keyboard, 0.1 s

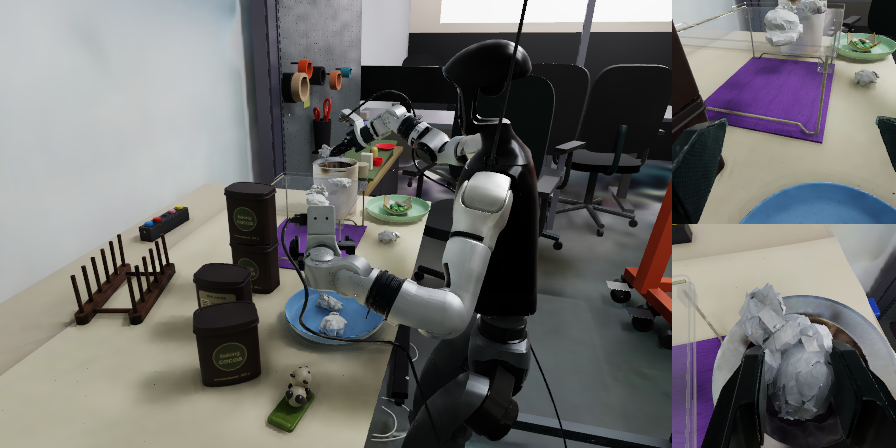R -3 317 1311, -76 53 39, 46 1 89, 32. L -27 366 806, 1 16 99, 100 0 -1, 85. Camera 506, 0 38 92, 100 0 0

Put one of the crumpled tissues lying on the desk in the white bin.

R> a1 f1 x32
